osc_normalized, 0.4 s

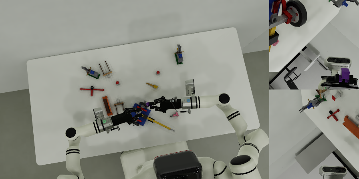R 315 -20 215, 20 97 -17, -65 0 -76, 20. L 297 51 223, 8 -99 -10, 68 -2 73, 28. Camera 222 81 1385, 16 -3 -99, -25 -97 -1

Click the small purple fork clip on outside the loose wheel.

[-0.057, 0.045, 0.012, 0.059, 0.052, 0.018, 1.00, 0.000, 0.000, 0.000, 0.000, 0.000, 0.000, 0.06]
